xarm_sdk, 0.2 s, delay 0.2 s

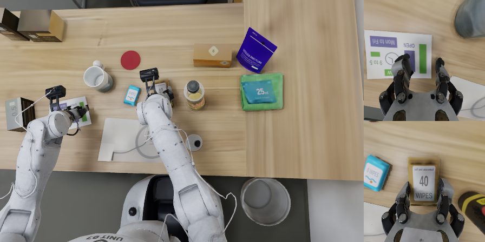R 555 -15 25, 49 10 -87, 20 -98 0, 70. L 487 342 32, 43 12 -89, 27 -96 1, 60. Camera 305 -200 936, 14 10 -98, 1 -99 -10
right.set_servo_cartesian([555.2, -14.7, 25.0, 179.9, -29.9, 11.6])
right.set_gripper_position(494)
left.set_servo_cartesian([487.0, 342.4, 32.2, 179.6, -26.5, 15.8])
left.set_gripper_position(422)

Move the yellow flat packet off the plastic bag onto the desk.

right.set_servo_cartesian([555.9, -13.1, 25.9, 180.0, -30.0, 11.2])
right.set_gripper_position(737)
left.set_gripper_position(425)
